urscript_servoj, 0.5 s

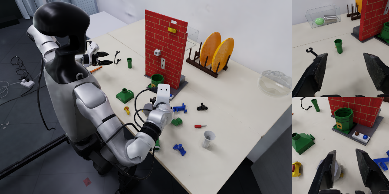R joints -6 -64 4 -19 54 29 31, 283 -133 90, 54 70 -46, 75 -65 -12, 31. L joints -18 106 -75 -28 -61 -48 29, 262 230 120, 95 -19 -25, -23 -96 -14, 60. Camera -118 -534 683, 44 54 -72, 77 -64 0
servoj([-0.1080, -1.1085, 0.0679, -0.3400, 0.9465, 0.5074, 0.5395]) # right
rq_move(161) # right
servoj([-0.3130, 1.8470, -1.3142, -0.4926, -1.0645, -0.8316, 0.5086]) # left
rq_move(75) # left

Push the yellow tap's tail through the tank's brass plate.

servoj([0.4905, -1.1672, -0.3268, -0.5745, 0.8347, 0.2487, 0.6983]) # right
rq_move(163) # right
